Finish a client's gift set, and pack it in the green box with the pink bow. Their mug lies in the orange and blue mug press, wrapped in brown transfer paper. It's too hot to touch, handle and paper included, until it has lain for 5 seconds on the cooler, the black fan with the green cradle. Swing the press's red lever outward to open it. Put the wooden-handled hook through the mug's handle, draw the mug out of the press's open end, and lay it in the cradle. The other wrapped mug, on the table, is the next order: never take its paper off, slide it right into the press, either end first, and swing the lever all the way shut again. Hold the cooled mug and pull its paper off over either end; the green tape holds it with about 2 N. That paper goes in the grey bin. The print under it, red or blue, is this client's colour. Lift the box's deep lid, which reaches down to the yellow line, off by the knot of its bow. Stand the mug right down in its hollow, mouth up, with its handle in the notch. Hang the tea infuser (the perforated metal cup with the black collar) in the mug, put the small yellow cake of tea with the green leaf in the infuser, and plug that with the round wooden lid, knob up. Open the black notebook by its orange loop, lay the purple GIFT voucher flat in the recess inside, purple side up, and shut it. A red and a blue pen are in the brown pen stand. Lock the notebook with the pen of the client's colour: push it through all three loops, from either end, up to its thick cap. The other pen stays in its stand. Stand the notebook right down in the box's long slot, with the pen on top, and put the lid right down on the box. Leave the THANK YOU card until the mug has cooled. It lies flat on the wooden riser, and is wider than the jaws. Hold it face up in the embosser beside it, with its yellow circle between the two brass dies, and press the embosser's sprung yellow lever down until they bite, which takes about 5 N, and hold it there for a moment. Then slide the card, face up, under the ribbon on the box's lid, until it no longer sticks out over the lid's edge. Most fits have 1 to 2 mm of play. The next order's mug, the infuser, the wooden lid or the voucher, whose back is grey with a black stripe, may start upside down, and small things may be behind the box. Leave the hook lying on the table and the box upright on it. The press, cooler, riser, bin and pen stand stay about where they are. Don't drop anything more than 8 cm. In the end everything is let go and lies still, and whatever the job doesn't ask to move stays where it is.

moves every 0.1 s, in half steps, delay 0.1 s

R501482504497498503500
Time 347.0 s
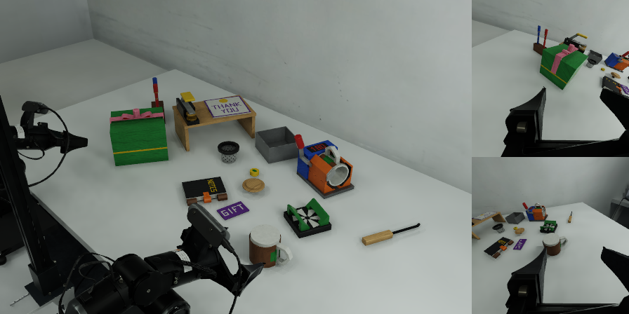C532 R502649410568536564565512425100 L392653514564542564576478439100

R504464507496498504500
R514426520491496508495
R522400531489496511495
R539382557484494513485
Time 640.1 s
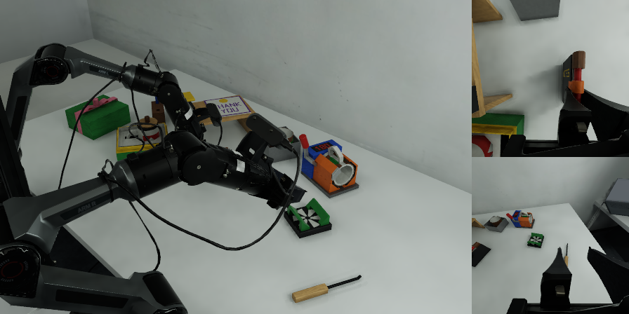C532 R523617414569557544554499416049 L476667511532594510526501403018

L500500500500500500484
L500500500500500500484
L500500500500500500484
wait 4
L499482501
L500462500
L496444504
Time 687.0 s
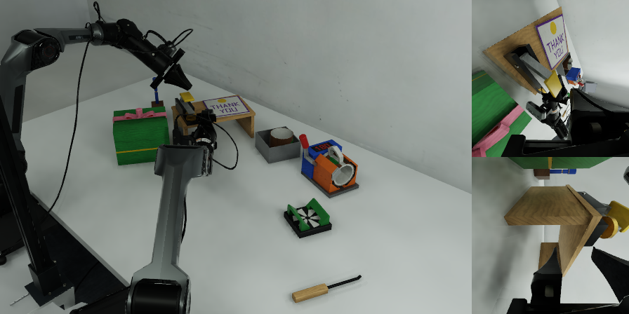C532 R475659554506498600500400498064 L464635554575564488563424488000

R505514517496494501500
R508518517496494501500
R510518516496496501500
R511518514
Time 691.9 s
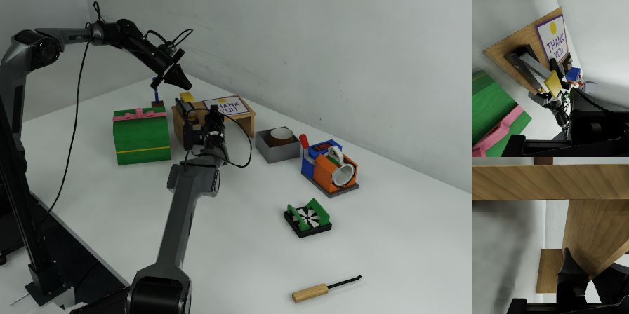C532 R478662565496500600500400500023 L464635554575564488563424488000

R509524492494500500500
R510524490494502500500
R511524492493502501500
R513524490492502500500
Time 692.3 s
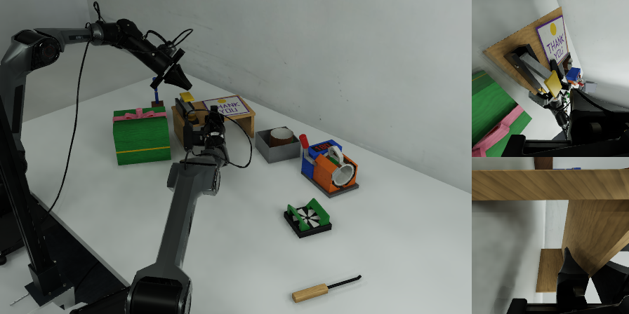C532 R479662564495499600500400499023 L464635554575564488563424488000

R513524490492502500500
R513524490494502500500
R513524490
R513524490494502500500
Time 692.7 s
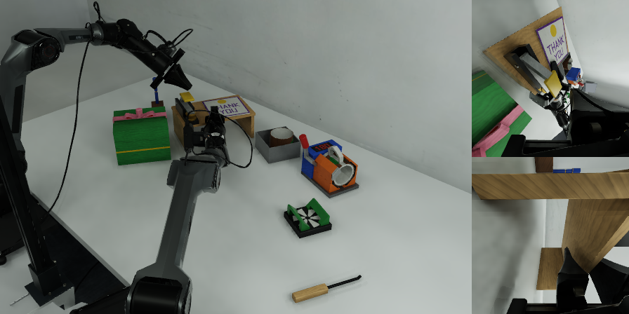C532 R479662562495500600500400500023 L464635554575564488563424488000

R514524489493502501500
R514524489493502501500
R514524489494502500500
R514522489494502500500
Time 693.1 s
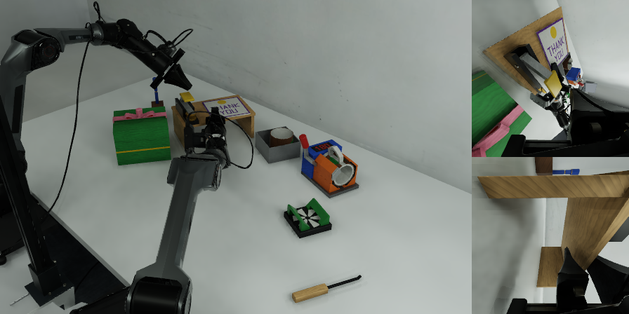C532 R479662561495500600500400500023 L464635554575564488563424488000

R514522489493502499500
R516522490492502500500
R516522490493502501500
R514522489494502500500
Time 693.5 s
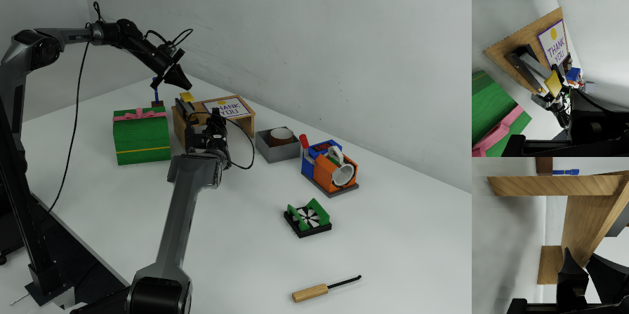C532 R480662560495500600500400500023 L464635554575564488563424488000

R514522489494502500500
R513522487494502500500
R513522487494502500500
R513522487494502500500
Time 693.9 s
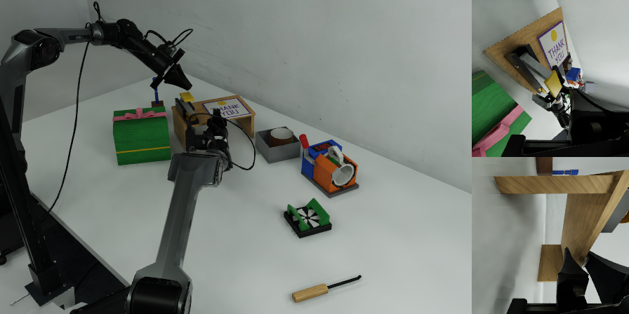C532 R481662558495500600500400500023 L464635554575564488563424488000

R516522487494502500500
R516522487494502500500
R516522487494504500500
R516522487494504500500
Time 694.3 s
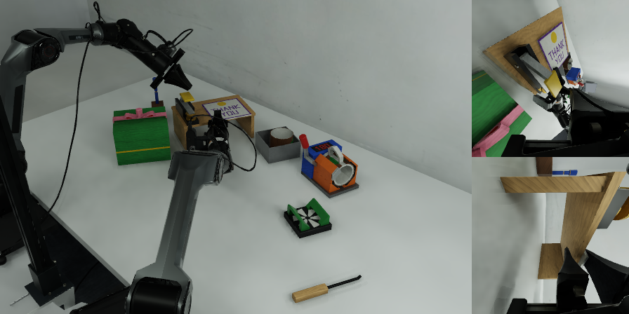C532 R481662556495499600500400499023 L464635554575564488563424488000

R514520486494502500500
R514518486494502500500
R514516486494502500500
R514516486
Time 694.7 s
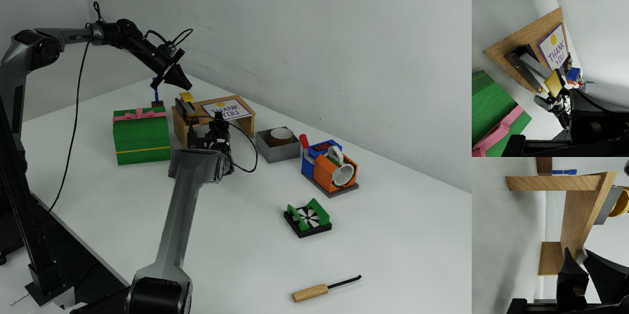C532 R482662555495499600500400499023 L464635554575564488563424488000

R513514490
R510516493
R507514496
R509514497
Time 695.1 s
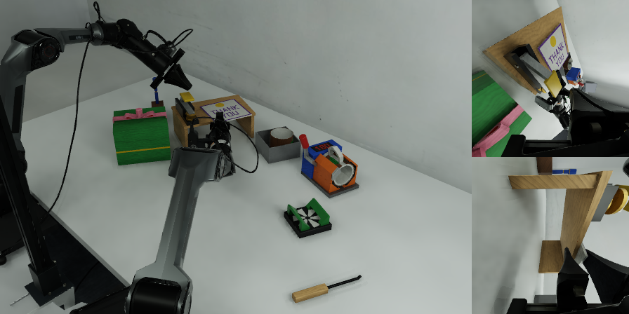C532 R483662553495500600500400500023 L464635554575564488563424488000

R509508497497500500504
R509498497
R507490496499500499507
R506482497500500500505
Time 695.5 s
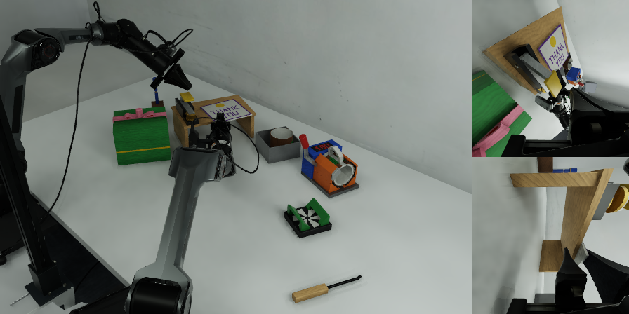C532 R484662553496500600500400500027 L464635554575564488563424488000

R504482499
R500486500
R500492500
R500496500
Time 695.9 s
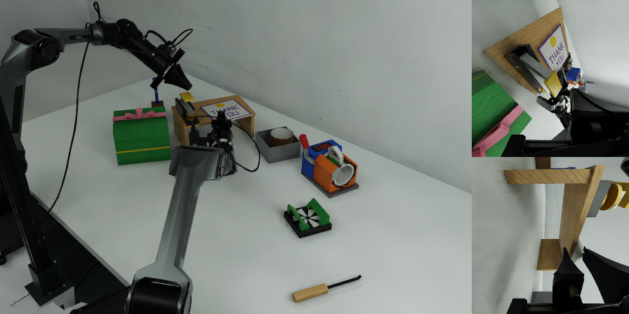C532 R484660553496500600500400500030 L464635554575564488563424488000

R500496500
R500494500
R501494501
hold
hold
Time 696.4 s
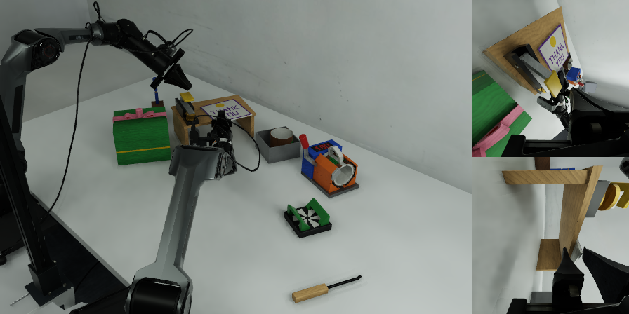C532 R484660553496500600500400500030 L464635554575564488563424488000

hold
hold
hold
R500498500500500500529
R500498500500500500529
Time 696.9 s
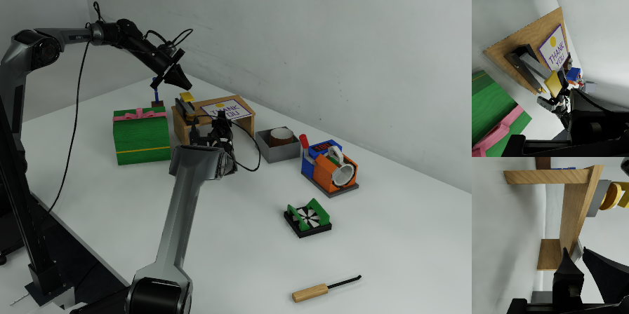C532 R484660553496501600500400501037 L464635554575564488563424488000

R500496500500500500516
hold
hold
hold
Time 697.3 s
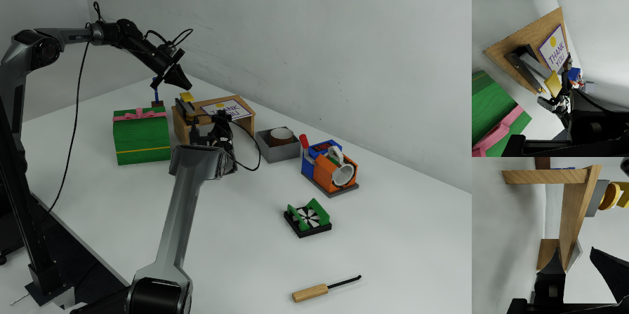C532 R484660553496501600500400501058 L464635554575564488563424488000

hold
R499500501500494500500
R499500501500486500500
R499498501501480499500
R497504500500478500500
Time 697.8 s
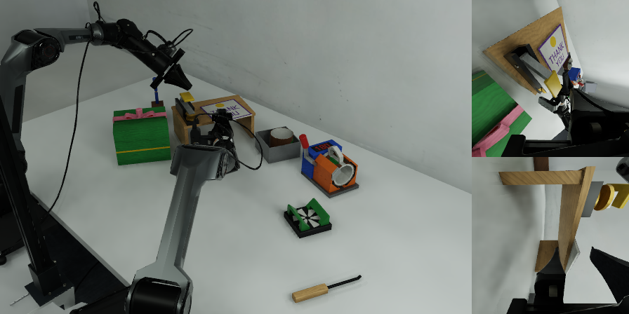C532 R484658553491500600500400500058 L464635554575564488563424488000

R494512500500478500500
R490514498499478501500
R490512498499476501500
R490512498499476501500
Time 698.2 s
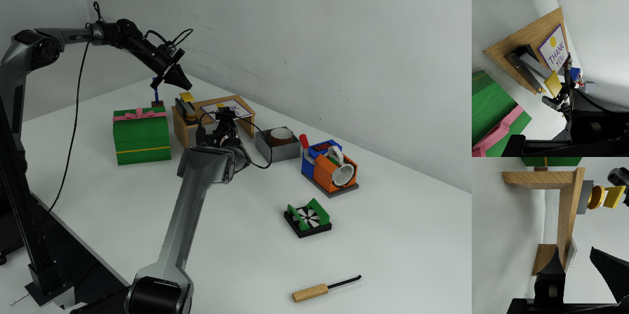C532 R485658553480500598499400500058 L464635554575564488563424488000

R490510498500476500500
R490512498499476501500
R490514498499476501500
R490514498499476501500
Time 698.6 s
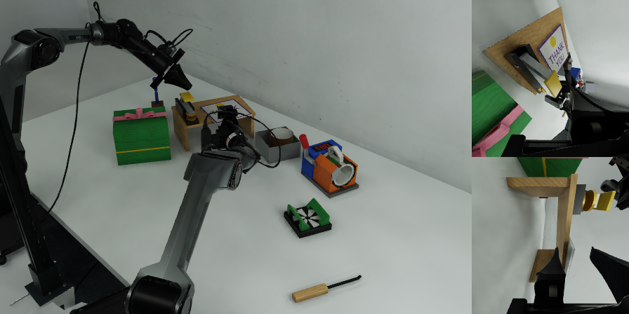C532 R484657553468500595499400500058 L464635554575564488563424488000

R492516497499482501500
R492516497497490503500
R492516497497494503500
R493514499
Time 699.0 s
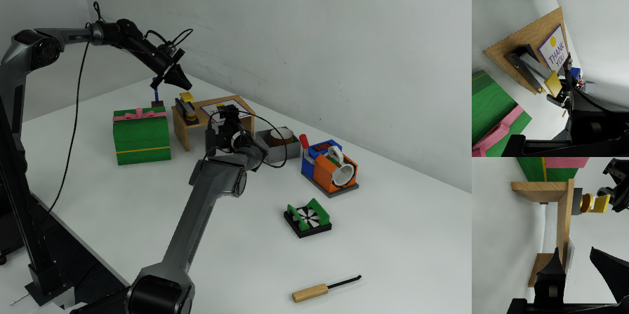C532 R484657553461500592499400500058 L464635554575564488563424488000

R493514499
R494514497
R496512499
R497508500
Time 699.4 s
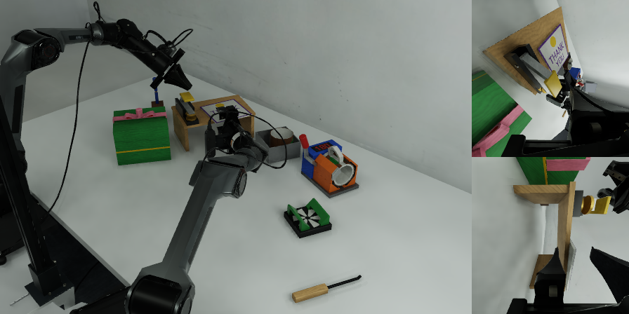C532 R483658553460500592500400500058 L464635554575564487563424488000

R500504500
hold
hold
hold
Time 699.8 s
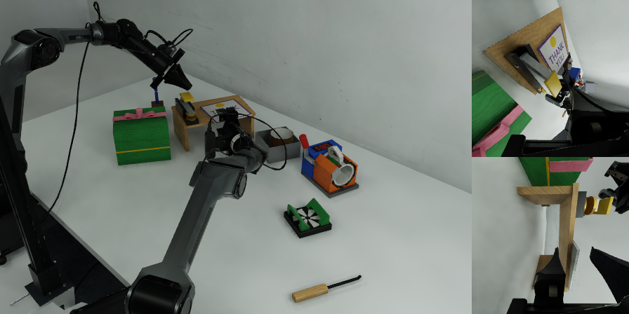C532 R483659553460500591500400501058 L464635554575564487563424488000

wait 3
R500500500500500500460
R500500500500500500460
R500500500500500500460
R500500500500500500474
